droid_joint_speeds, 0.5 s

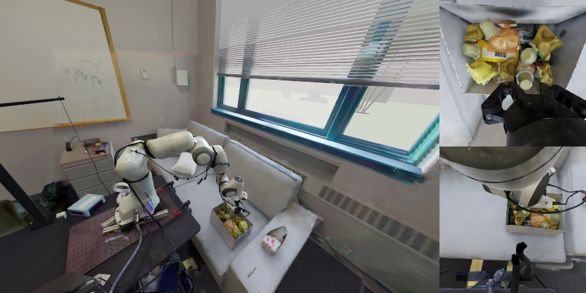R joints -25 72 0 -90 -1 163 -20, 549 -257 114, 0 0 -100, 9 100 0, 47. Camera -73 -677 1075, 62 64 -45, 74 -67 6

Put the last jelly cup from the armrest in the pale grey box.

[0.01, -0.15, 0.00, -0.14, 0.00, -0.01, 0.01, 0.25]
